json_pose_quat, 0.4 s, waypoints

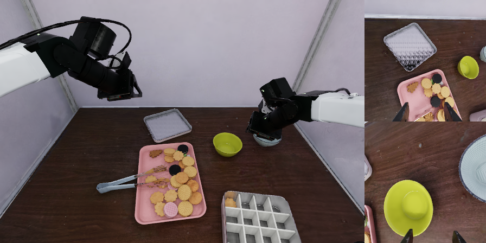R 405 -256 129, 52 15 -84, -19 -94 -29, 42. L 398 148 291, 57 -38 -72, -23 -92 31, 39. Camera -80 3 575, 78 0 -63, 0 -100 0
{"right": {"position": [0.405, -0.256, 0.129], "rotation": [0.116, -0.950, 0.133, -0.256], "gripper": 0.042}, "left": {"position": [0.398, 0.148, 0.291], "rotation": [0.186, 0.927, -0.060, 0.322], "gripper": 0.039}}

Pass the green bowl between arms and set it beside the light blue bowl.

{"right": {"position": [0.408, -0.255, 0.134], "rotation": [0.124, -0.948, 0.131, -0.264]}, "left": {"gripper": 0.040}}
